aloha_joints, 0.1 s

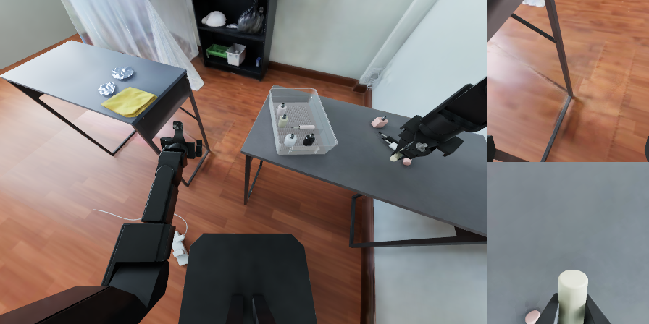R joints -87 70 99 -101 13 79 -10, 454 -412 77, -2 0 -100, 83 56 -2, 15. L joints 6 -8 -1 86 1 1 -34, 610 259 -72, 85 7 -52, 1 -99 -13, 99. Torso joints 120. Base. Camera 218 25 439, 50 0 -87, 0 -100 1
[0.101, -0.136, -0.018, 1.507, 0.010, 0.012, -0.586, 0.99, -1.514, 1.216, 1.724, -1.769, 0.221, 1.387, -0.171, 0.15, 0.120, 0.000, 0.000, 0.000]

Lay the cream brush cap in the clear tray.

[0.101, -0.136, -0.018, 1.507, 0.010, 0.012, -0.586, 0.99, -1.524, 1.211, 1.724, -1.765, 0.221, 1.387, -0.171, 0.09, 0.120, 0.000, 0.000, 0.000]
